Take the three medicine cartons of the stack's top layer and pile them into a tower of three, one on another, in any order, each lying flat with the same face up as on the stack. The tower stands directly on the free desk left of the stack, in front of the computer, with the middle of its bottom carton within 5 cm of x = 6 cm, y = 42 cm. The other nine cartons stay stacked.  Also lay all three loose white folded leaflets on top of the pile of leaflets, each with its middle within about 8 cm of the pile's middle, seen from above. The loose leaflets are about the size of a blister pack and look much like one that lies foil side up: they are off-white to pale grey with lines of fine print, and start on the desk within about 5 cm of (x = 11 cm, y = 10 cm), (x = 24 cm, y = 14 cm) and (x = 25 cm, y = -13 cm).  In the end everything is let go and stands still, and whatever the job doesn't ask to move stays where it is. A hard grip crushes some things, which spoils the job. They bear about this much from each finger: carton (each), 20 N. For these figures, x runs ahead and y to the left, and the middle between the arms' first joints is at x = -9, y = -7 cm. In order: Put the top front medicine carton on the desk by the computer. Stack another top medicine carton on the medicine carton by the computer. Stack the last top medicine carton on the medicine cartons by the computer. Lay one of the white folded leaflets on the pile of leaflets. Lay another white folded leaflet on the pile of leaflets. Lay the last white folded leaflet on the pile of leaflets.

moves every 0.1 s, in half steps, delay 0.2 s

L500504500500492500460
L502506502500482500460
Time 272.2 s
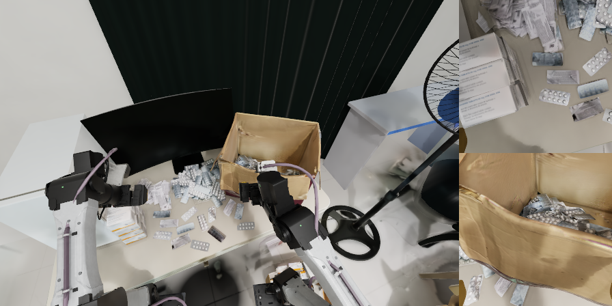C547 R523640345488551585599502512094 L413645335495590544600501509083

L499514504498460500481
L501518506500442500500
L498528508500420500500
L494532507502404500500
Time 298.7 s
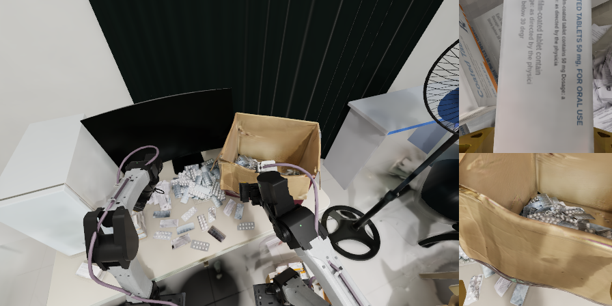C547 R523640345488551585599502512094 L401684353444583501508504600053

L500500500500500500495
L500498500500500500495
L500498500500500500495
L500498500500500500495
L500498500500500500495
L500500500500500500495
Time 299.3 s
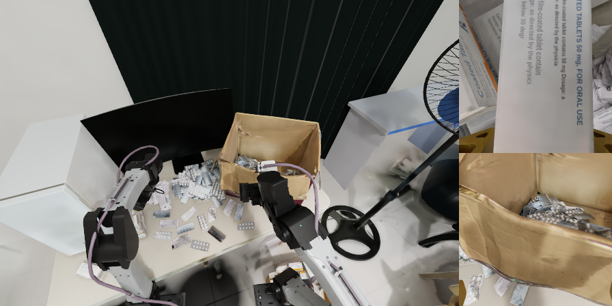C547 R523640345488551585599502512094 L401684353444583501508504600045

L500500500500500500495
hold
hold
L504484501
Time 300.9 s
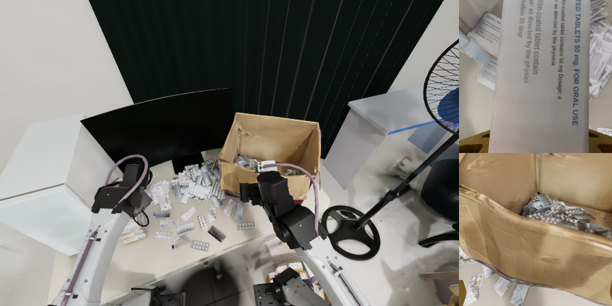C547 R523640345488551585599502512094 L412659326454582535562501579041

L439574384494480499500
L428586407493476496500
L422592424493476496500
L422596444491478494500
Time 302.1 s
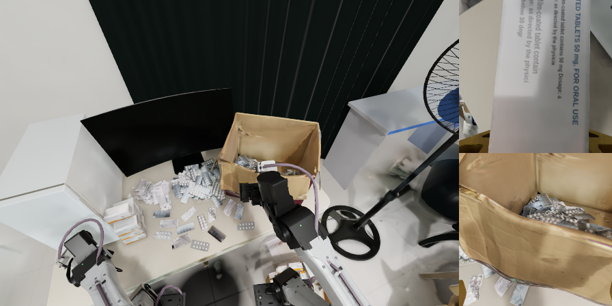C547 R523640345488551585599502512094 L374696293442581507517503598041

L500558500500498492500
L504546501500500492500
L504538501500500492500
L504526501501500494500
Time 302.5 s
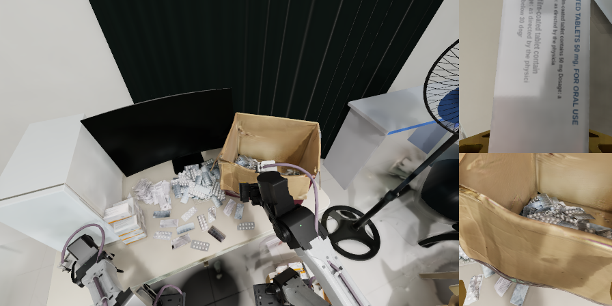C547 R523640345488551585599502512094 L374703293443582506516504599041

L504520501501500494500
L503516503501500494500
L501512504
L501512504
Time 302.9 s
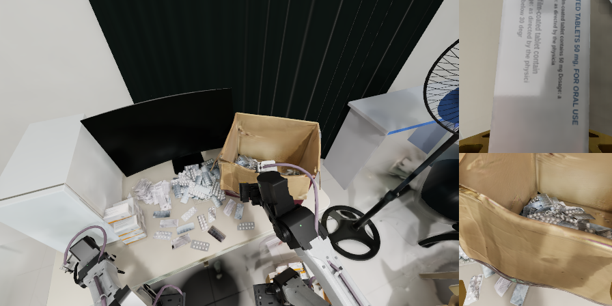C547 R523640345488551585599502512094 L374705293443582506516504599041

L501512504
L502510502
L502508500
L502504500
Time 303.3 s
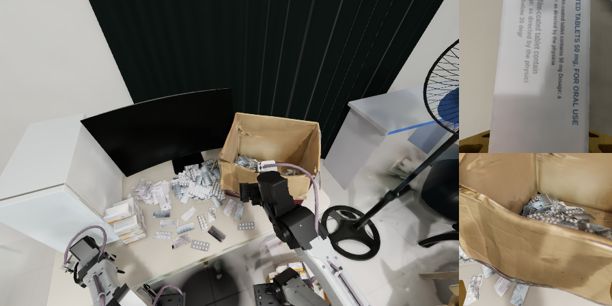C547 R523640345488551585599502512094 L374706293444583506516503599041

hold
hold
hold
L502502500500500498513
L502500500500500500513
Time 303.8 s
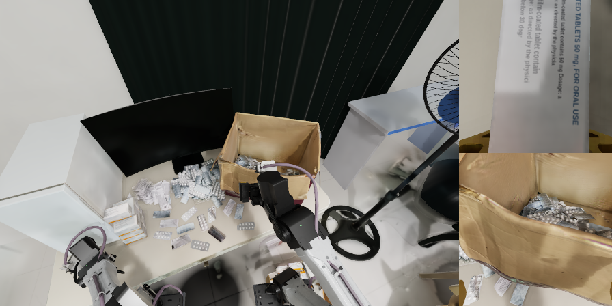C547 R523640345488551585599502512094 L374706293445583507516503599041

L515494497500500500507
L530488494
L554458506500502500500
L569430521502504502500
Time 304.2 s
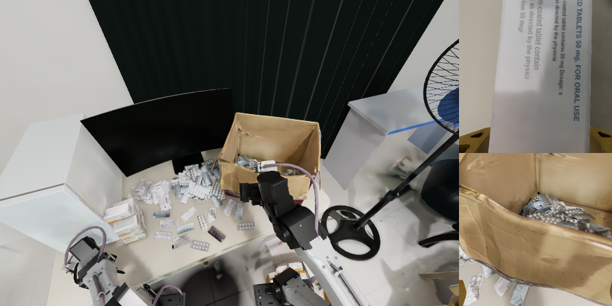C547 R523640345488551585599502512094 L376706292446584506516503599053

L571394550506500510500
L563362575513494517500
L566366592516478520500
L568380601518464520500
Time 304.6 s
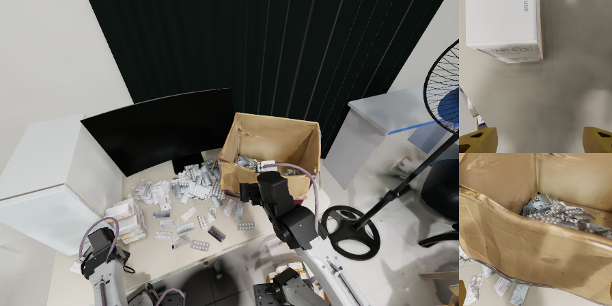C547 R523640345488551585599502512094 L395693299452588507529508596053

L567406615518446520500
L566420629524434522500
L542436644528428520500
L521448648531428517500
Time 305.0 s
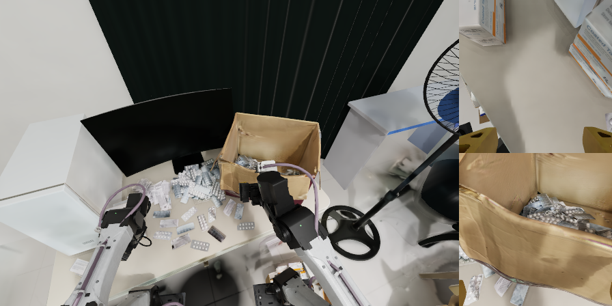C547 R523640345488551585599502512094 L409681318447585494511514598053

L491460633528438514500
L476470618522448511500
L461478586516462510500
L452484561513470507500
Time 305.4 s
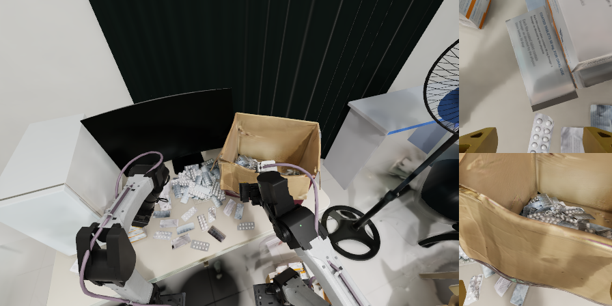C547 R523640345488551585599502512094 L410677338447583485483507598053

L459488530507484506500
L467490511505492505500
L481490504
L487490505
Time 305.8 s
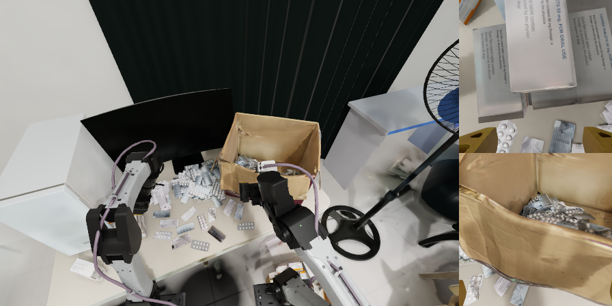C547 R523640345488551585599502512094 L403678344448583480469504595053

L490488506
L493488505
L493488505
L492488507
L492488507
L494490507
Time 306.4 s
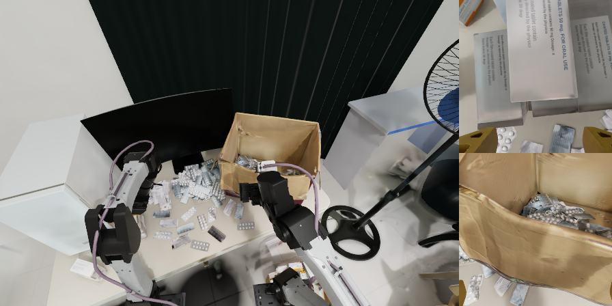C547 R523640345488551585599502512094 L402677344448583480469503595053

L495492505
L497496503
hold
hold
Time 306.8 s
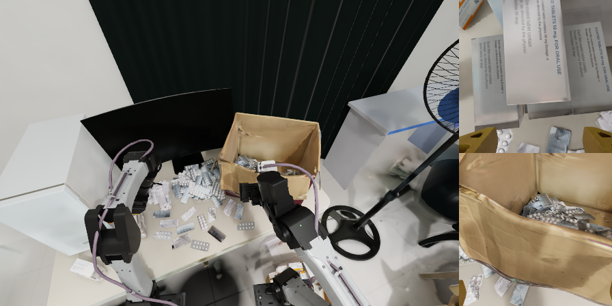C547 R523640345488551585599502512094 L402676345446582482470501595053

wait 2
L498510498498498500500
L495520497498494500500
L490532492498492500500
L485542486496488499500
L480544477494490499500
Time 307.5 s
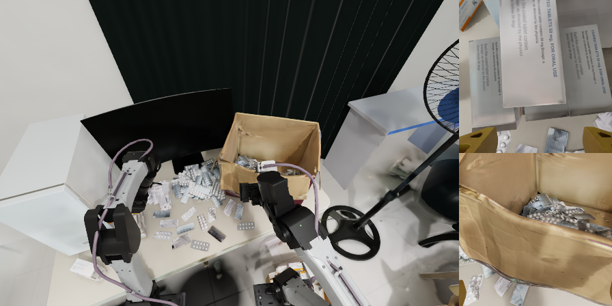C547 R523640345488551585599502512094 L400677345446583483468499595053

L479540475492492498500
L483530476492494498500
L489522477492498498500
L496518481494500499500
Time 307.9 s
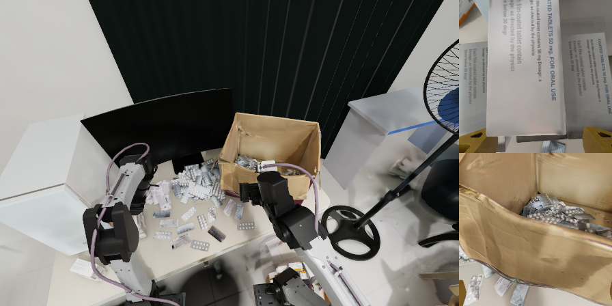C547 R523640345488551585599502512094 L396681344447583480464499593053

L502514482492500498500
L503510484494500499500
L503508486
L503508486
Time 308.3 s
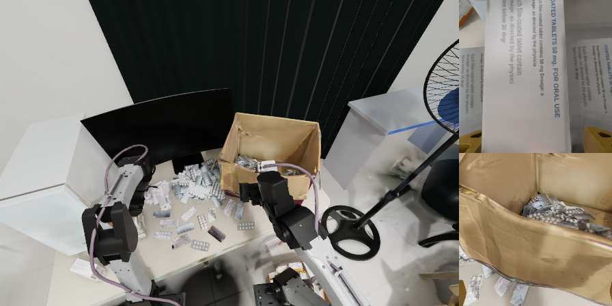C547 R523640345488551585599502512094 L396682344447583480464500593053

L503508486
L503506488
L502502492
L501500494
L501498496
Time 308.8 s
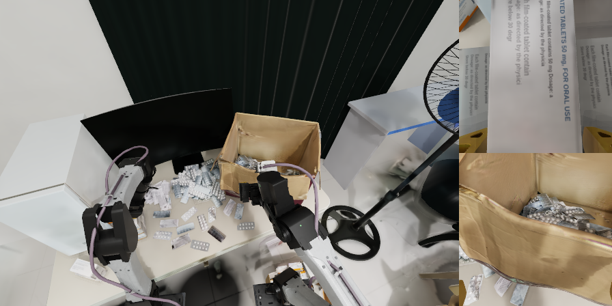C547 R523640345488551585599502512094 L396684343448582478464502593053

L500496498
L500494500
L500494500
L502496500
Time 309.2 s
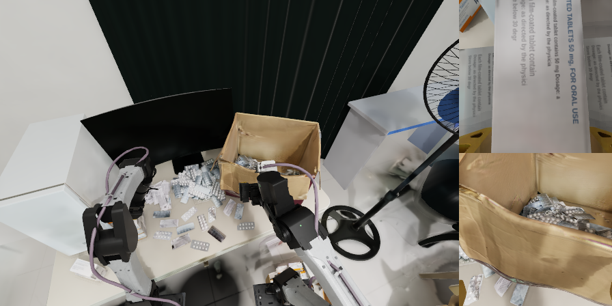C547 R523640345488551585599502512094 L396684342448582477464503593053

hold
hold
hold
hold
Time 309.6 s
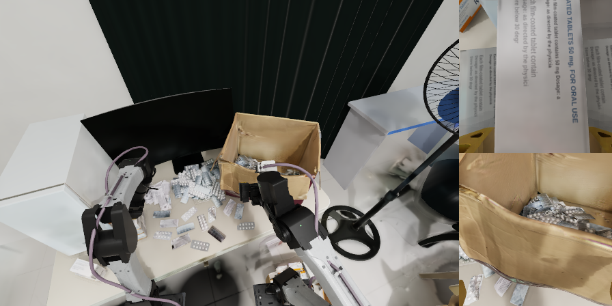C547 R523640345488551585599502512094 L396683342448582478464502593053

L500500502500500500495
L500500502500500500495
L500500502500500500495
L500500502500500500495
L500500502500500500495
L500500502500500500495
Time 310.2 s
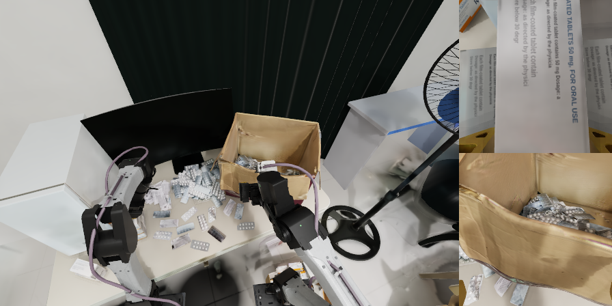C547 R523640345488551585599502512094 L396683342448582478464502593045

L500500502500500500495
L500500502500500500495
hold
hold
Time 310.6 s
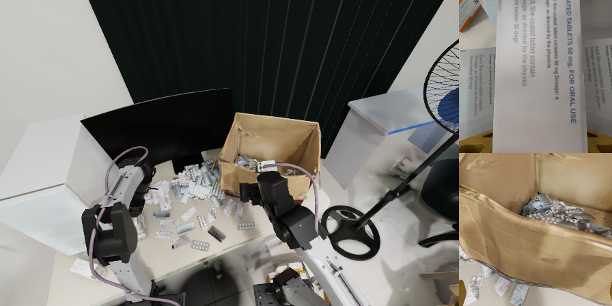C547 R523640345488551585599502512094 L396683342448582478464502593039

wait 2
L505484503500502500500
L509470504500504500500
L534444487502526500500
L556430469502546500500
